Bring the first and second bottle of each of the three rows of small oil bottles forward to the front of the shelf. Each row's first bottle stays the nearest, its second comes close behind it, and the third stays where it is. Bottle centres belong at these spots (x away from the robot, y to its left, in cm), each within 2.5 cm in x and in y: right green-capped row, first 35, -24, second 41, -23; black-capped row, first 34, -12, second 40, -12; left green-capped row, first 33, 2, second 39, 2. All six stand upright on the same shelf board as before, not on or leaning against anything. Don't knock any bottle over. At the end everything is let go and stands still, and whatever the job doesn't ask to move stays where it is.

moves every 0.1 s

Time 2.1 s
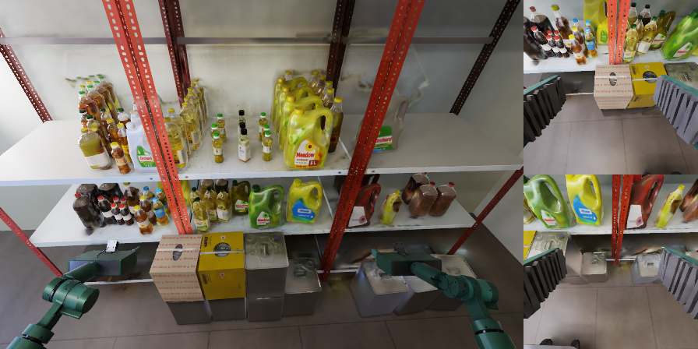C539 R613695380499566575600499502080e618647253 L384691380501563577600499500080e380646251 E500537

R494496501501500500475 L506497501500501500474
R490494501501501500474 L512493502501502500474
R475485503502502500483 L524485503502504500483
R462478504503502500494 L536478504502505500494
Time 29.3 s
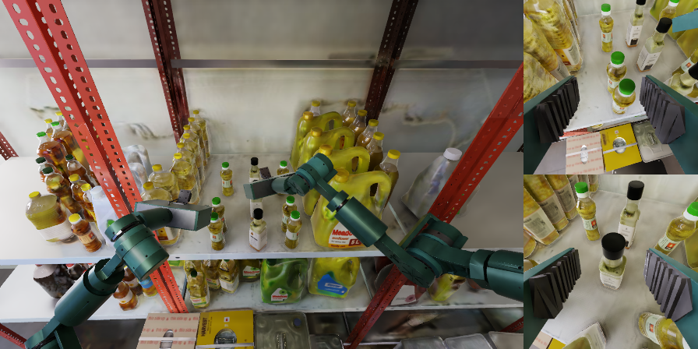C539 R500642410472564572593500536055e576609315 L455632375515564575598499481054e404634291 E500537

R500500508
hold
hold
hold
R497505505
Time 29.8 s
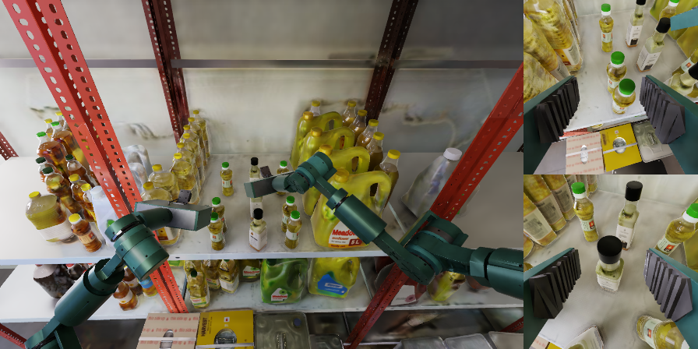C539 R500642412473564572593499536055e576608316 L455632375515564575598499481054e404634291 E500537

R495509510
R493513516
R490517521499500499500
R492512515499500499488
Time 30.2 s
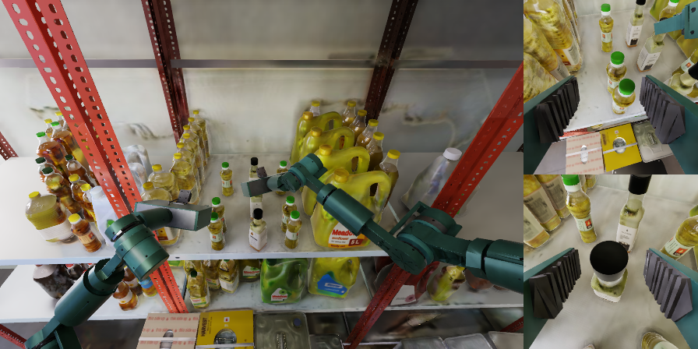C539 R497649419473565571593499536051e570601318 L455632375515564575598499481054e404634291 E500537

R494505508500500500488
R497502504501500501472
R499500501500500500476
R500500500500500500485
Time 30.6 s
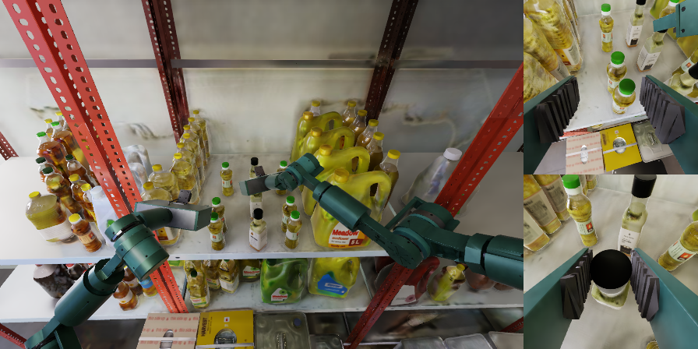C539 R496649421473564572593499536031e568598318 L455632375515564575598499481054e404634291 E500537

R500501500500500500490
R501501500500500500490
R500500500500500500490
R500495499
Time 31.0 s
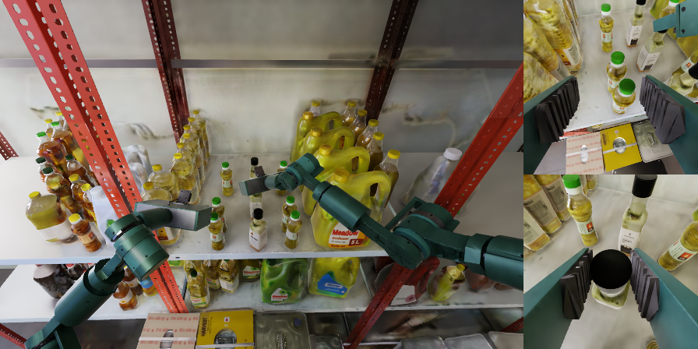C539 R496649421473564572593499536031e568598318 L455632375515564575598499481054e404634291 E500537

R500490498
R501490498
R500489498
R500494499
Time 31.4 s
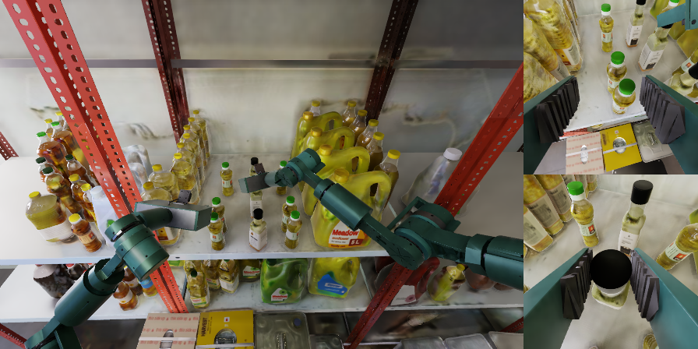C539 R496645419473565571593499536031e569598318 L455632375515564575598499481054e404634291 E500537

hold
hold
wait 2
R501499494
R501499487
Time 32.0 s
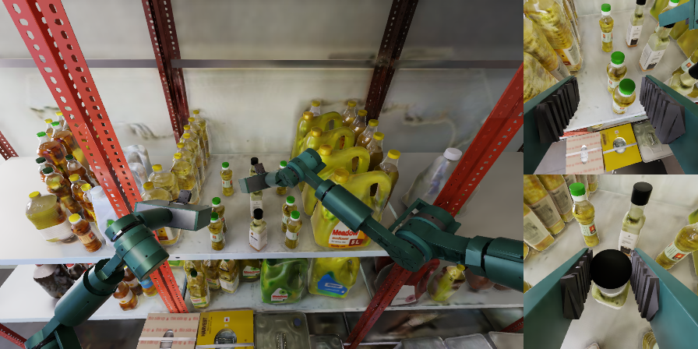C539 R496644417473565571593499536031e570601317 L455632375515564575598499481054e404634291 E500537

R504501474
R506501462
R506509466
R505515475
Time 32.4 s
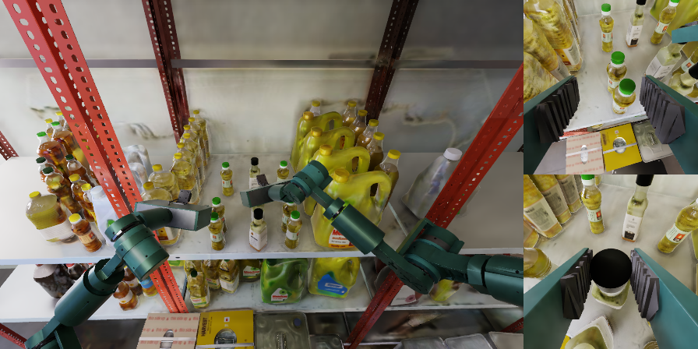C539 R498646404473565571593500536031e576611313 L455632375515564575598499481054e404634291 E500537

R503513487
R501510496
R501505500500500500524
R501502500500500500524
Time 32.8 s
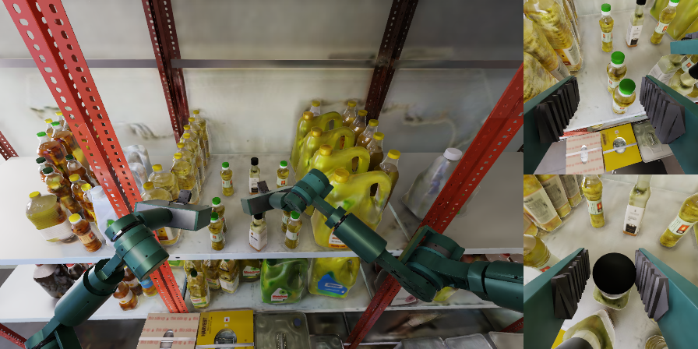C539 R498649402473565571593499536044e577614311 L455632375515564575598499481054e404634291 E500537

R501501500500500500516
R500501500500500500505
hold
hold
R502494497
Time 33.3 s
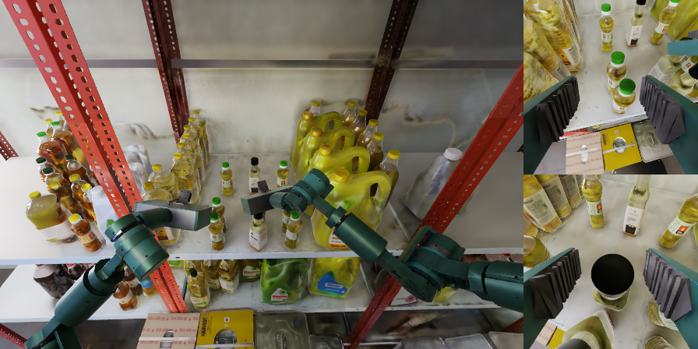C539 R499648402473564572593499536054e577614311 L455632375515564575598499481054e404634291 E500537

R503487494
R506475483
R509464473
R513470465
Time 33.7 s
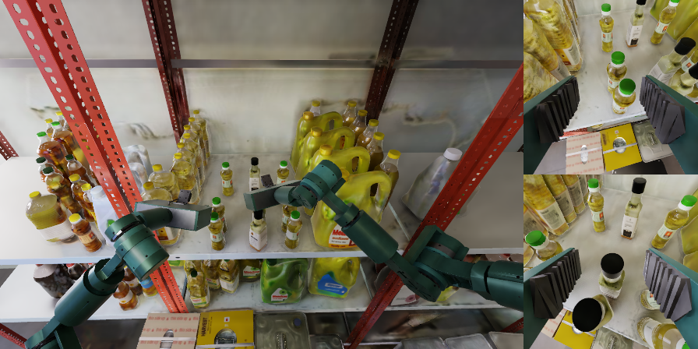C539 R502636393472564572593499536054e580615311 L455632375515564575598499481054e404634291 E500537

R516478460
R512488470
R507493482
R503497492
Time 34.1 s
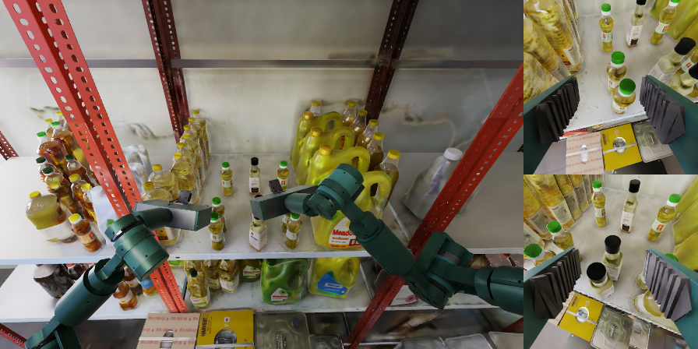C539 R506630382472564572593500536054e583619310 L455632375515564575598499481054e404634291 E500537

R501500498e497503496
Re497503496
hold
hold
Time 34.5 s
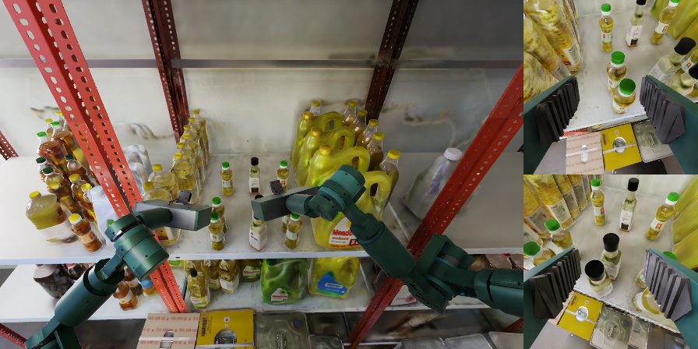C539 R507631382473564572593499536054e583619309 L455632375515564575598499481054e404634291 E500537

hold
hold
hold
hold
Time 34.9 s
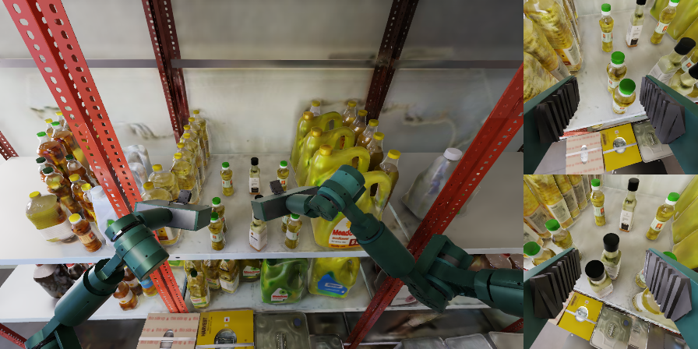C539 R507631382473564572593499536054e583619309 L455632375515564575598499481054e404634291 E500537

hold
hold
hold
hold
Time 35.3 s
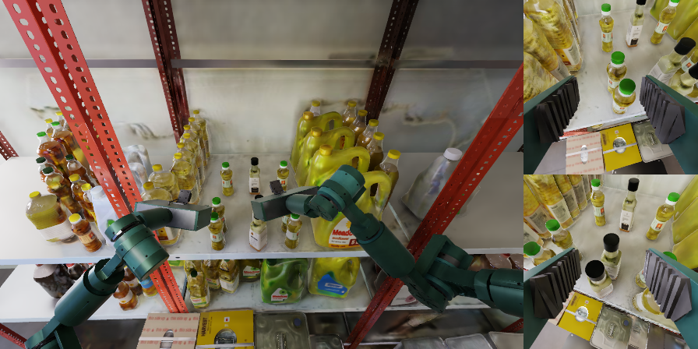C539 R507631382473564572593499536054e583619309 L455632375515564575598499481054e404634291 E500537

hold
hold
hold
hold
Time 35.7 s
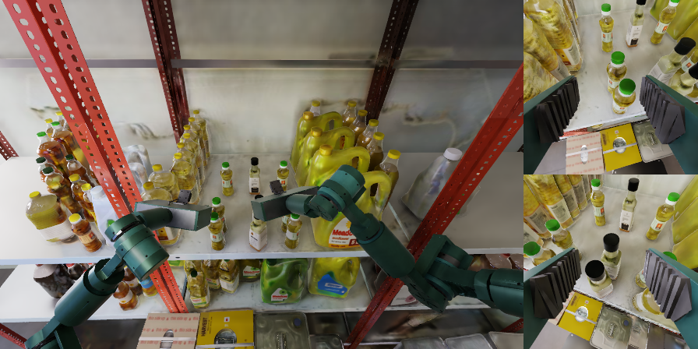C539 R507631382473564572593499536054e583619309 L455632375515564575598499481054e404634291 E500537

done
